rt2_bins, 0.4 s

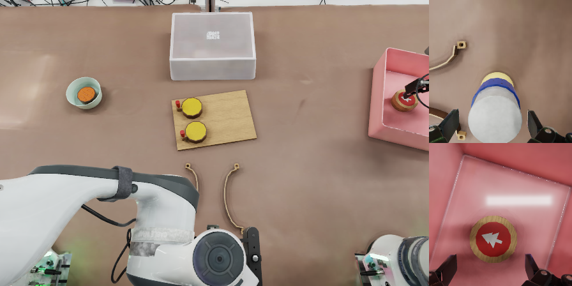R 506 -690 82, 11 1 -99, 6 -100 0, 84. L 3 -4 127, -1 2 -100, -100 0 1, 84. Camera 19 -15 867, 37 1 -93, 0 -100 0

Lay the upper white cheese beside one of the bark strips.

0 128 128 128 128 128 128 0 128 128 128 128 128 128 0
